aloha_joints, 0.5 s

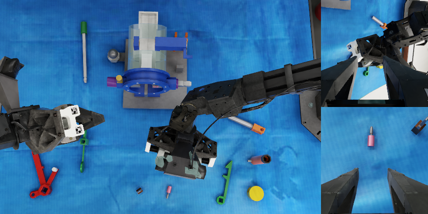R joints 5 22 19 49 49 -106, -153 -53 61, -58 14 -80, 21 98 1, 28. L joints -33 -17 37 -121 -51 14, -72 105 247, 32 -74 -59, 4 -61 79, 22. Camera -168 -2 809, 21 -2 -98, 1 -100 2
[-0.573, -0.296, 0.641, -2.110, -0.896, 0.251, 0.40, 0.091, 0.378, 0.328, 0.849, 0.849, -1.848, 0.50]

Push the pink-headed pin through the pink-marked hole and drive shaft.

[-0.573, -0.296, 0.641, -2.110, -0.896, 0.251, 0.38, 0.103, 0.418, 0.287, 0.847, 0.883, -1.874, 0.50]
